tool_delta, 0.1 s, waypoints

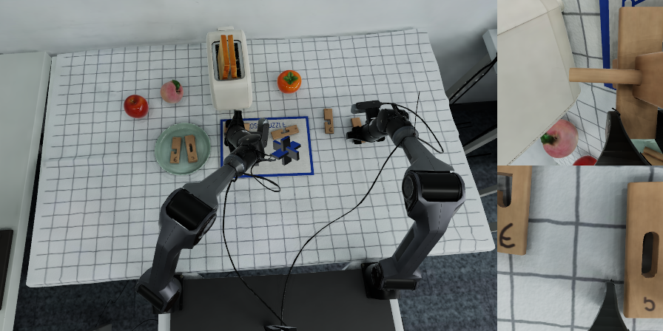R 362 961 408, -1 98 18, 99 -1 12, 45. L -73 911 420, -35 73 59, -11 59 -80, 28. Camera 974, -1 95 31, 100 1 0

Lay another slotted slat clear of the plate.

R500500500500500500455 L500503501500500500528
